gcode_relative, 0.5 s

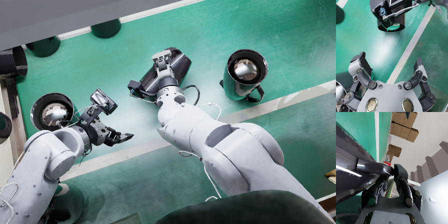R 668 -34 198, 98 -2 -20, 20 27 94, 10. L 487 136 167, 46 -58 -67, -78 -62 0, 121. Camera 183 36 1018, 34 -6 -94, -18 -98 0

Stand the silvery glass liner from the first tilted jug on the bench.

T1 G91 G1 X-14.8 Y17.5 Z10.1 A-6.5 B-5.3 C0.1 S0.0
